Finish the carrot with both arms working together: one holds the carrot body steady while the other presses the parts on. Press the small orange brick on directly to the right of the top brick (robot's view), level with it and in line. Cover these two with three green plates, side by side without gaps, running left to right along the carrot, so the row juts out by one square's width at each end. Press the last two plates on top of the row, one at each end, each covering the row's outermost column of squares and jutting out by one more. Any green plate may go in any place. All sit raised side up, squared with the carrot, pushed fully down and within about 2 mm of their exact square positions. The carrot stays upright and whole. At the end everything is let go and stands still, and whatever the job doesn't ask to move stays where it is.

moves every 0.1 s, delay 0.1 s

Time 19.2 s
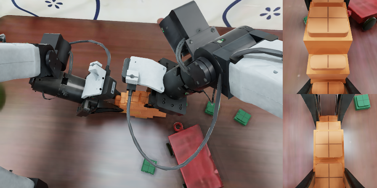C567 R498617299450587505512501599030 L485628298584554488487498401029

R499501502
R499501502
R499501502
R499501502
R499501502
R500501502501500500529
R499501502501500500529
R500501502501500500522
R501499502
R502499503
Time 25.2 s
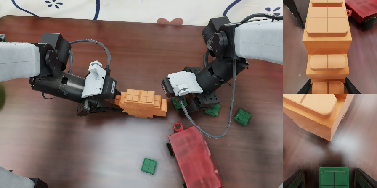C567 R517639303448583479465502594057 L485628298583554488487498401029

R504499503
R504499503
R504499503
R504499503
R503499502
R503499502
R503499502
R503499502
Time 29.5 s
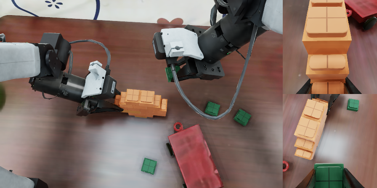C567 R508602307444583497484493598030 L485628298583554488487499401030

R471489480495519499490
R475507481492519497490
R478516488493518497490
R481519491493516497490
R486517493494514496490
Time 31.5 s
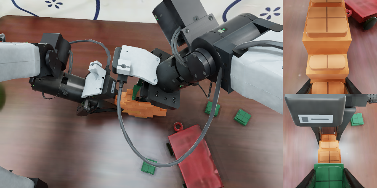C567 R493610299446584505511501599030 L485628298583554488487499401030

R500502501
hold
hold
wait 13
R499501501
R499502501500498500490
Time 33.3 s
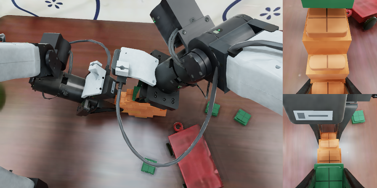C567 R494610300447585506511500599030 L485628298583554488487499401030

R499504500
R499505500
R499502500
hold
R500502499
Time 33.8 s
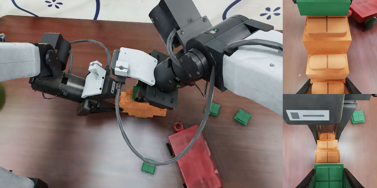C567 R493612300447585505511501599030 L485628298583554488487499401030

R500502499
R500502498
R500501498
hold
hold
hold
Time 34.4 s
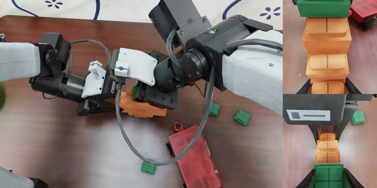C567 R493612300447585505510500600030 L485628298583554488487498401030

hold
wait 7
R501503499
R502506499499500499490
R503506498
R503507498499500498490
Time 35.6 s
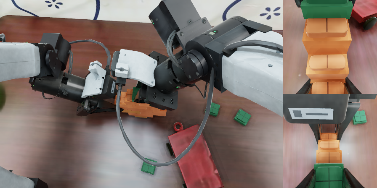C567 R493612300447585504509501600030 L485628298583554488487499401030

R507512495497501496490
R510517493495501493490
R517526487492501489490
R523535482489502485490
R528540479488502483490
R532546475485502480490
R531542476487502481490
R530540477487502482490
R521528485492502487490
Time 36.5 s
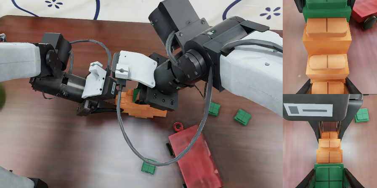C567 R493613299448585503509502600030 L485628298583554488486499401030

R512517493496502493490
R504507499499501498490
R497498503502500502490
R499500502
hold
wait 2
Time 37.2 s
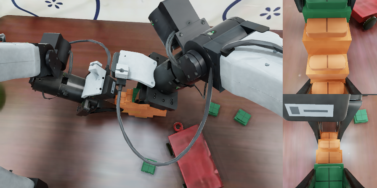C567 R493613300447585504509501600030 L485628298583554488487499401030

R500501500500500500529
R500501500500500500529
R501501500500500500523
hold
R500498501
R500498501
R503479508505502502500
R506460514509503504500
R510451513509503504500
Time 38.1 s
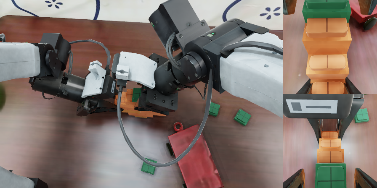C567 R494610299447585505510501600057 L485628298583554488487498401030

R513447514509503504500
R522470508506504502500
R529492503503505500500
R528502499501505499500
R532512497499505499500
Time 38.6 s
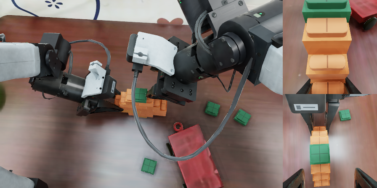C567 R503603302447584512516496599057 L485628298583554488487498401030

R535514499501506499500
R531511501502505500500
R530510501503504500500
R532512502502505500500
R536515501502505500500
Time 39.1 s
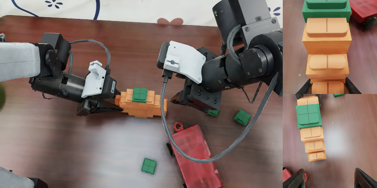C567 R517611302450585516526497597057 L485628298583554488487498401030

R537516501502505500500
R537515500502505499500
R536515500502505499500
R534516500502504499500
R530516499501503500500
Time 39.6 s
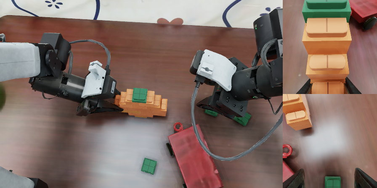C567 R534619302453586521536497593057 L485628298583554488487498401030

R524515499500502500500
R519514499499501500500
R516513498498501500500
R513510498
R505509498
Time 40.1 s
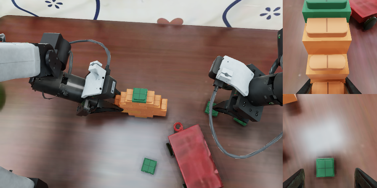C567 R542624302455587522540498592057 L485628298583554488487498401030

R499508497499499501500
R496509496498498502500
R495509495497498502500
R494509496498498502500
R495507496498498502500
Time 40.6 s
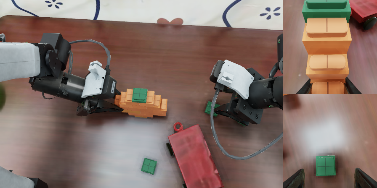C567 R542628301454586520539499592057 L485628298583554488487498401030

R495505496
R496503497
R497502498
R497502498
R497501498
R497501498
R497501499
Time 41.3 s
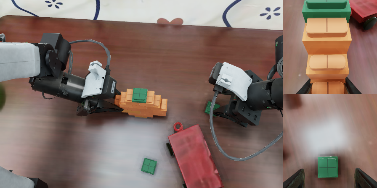C567 R542628300453586519538500592057 L485628298583554488487498401030

R498501499
hold
hold
hold
R497512495497500500500
R495521491495500500500
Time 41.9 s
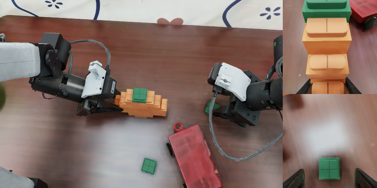C567 R541629300452586519537501593057 L485628298583554488487498401030

R494525488493500501500
R496522492494501500500
R497518498497502500500
R498515500
R500513497497503499500
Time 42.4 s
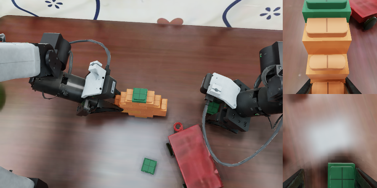C567 R538638299450585515535504593057 L485628298583554488487498401030

R502511496497503498500
R504505502500503498500
R505501506502502498500
R506500507502502497500
R507499509503503497500
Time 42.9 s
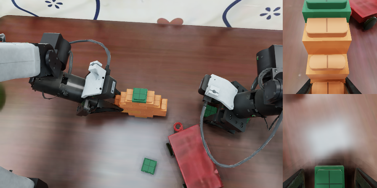C567 R538639299450585516536504593057 L485628298583554488487498401030

R507499508502503497500
R506499506501503498500
R506499505501502498500
R505499505501502498500
R505499505501502498500
R505500505501503498500
R505499504
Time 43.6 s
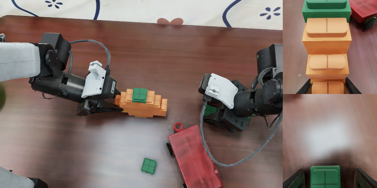C567 R538639300451586518536501593057 L485628298583554488487498401030

R503499503
R502499502
R501499502
R501498502
R501498502
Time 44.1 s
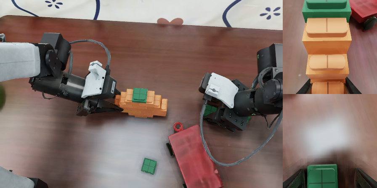C567 R539639300453586518537501593057 L485628298583554488487498401030

R501498502
R501498501
R501498502
R501499501
R500499501
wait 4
R500485506503499500500
R501471511506499500500
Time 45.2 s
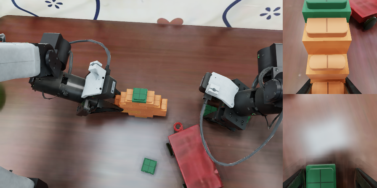C567 R539637300453586519538500593057 L485628298583554488487498401030

R498467509506499500500
R494471504505498500500
R494493495500498500500
R495507494497498500500
R495516493496498501500
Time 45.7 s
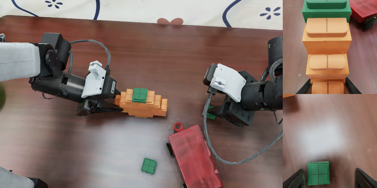C567 R539629302453585524538495592057 L485628298583554488487498401030

R495520490494498501500
R495521486493498501500
R495520486493498501500
R495518487494498501500
R495518488494498501500
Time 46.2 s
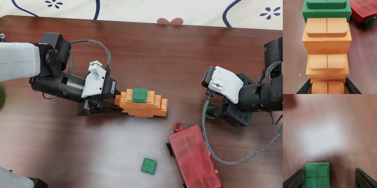C567 R539634302453585522538496593057 L485628298583554488487498401030

R495518488495498501500
R495517489495498501500
R495514488495498501500
R495512488495498501500
R495510489495498501500
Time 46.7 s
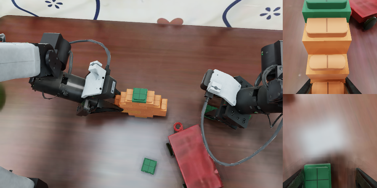C567 R539636302453585522538497593057 L485628298583554488487498401030

R495510489495498501500
R495509490496498501500
R495509490496498501500
R495507491496498500500
R496504495
R498502497
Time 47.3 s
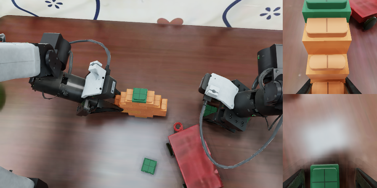C567 R538638299452586518536500593057 L485628298583554488487498401030

R500501498
hold
hold
hold
hold
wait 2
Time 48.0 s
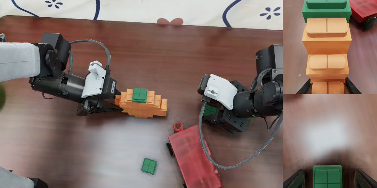C567 R538638299452586518536501593057 L485628298583554488487498401030

hold
R500500500500500500460
R500500500500500500460
R500500500501500500464
R500500500501500500471
R500500500500500500471
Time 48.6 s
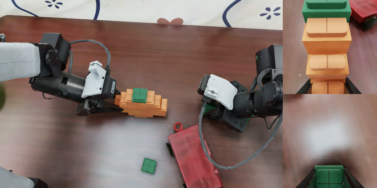C567 R538638299452586518536501593030 L485628298583554488487498401030

R500500500500500500471
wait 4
R500484516504499501490
R500468532508498502490
R492448541510496502490
R485435544511494502490
R470434527509492502490
